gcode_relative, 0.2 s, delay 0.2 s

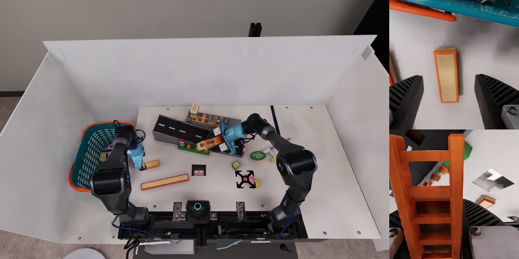R 322 -22 116, 4 71 -71, -87 -32 -38, 32. L 263 299 59, -1 -5 -100, 98 22 -2, 60. Camera -196 35 1006, 56 2 -83, 0 -100 -2

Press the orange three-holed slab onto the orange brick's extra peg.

T1 G91 G1 X-1.8 Y4.1 Z-0.3 A0.4 B0.6 C-0.4 S0.0
T2 G91 G1 X-3.8 Y1.4 Z-4.6 A0.3 B0.3 C1.3 S59.9
